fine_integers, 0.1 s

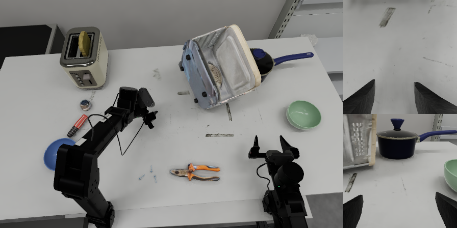R 236 -330 78, 98 -13 -17, -12 -99 5, 88. L 417 112 65, 47 -56 -68, -87 -41 -27, 44. Camera -41 53 857, 47 -2 -88, -7 -100 -2
23550,-32951,7753,23105,-950,19481,8780,41709,11234,6477,22085,-15836,11475,4378

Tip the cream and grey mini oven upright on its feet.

23550,-32954,7755,23106,-952,19481,8780,42234,8999,6360,21720,-16017,12177,4320
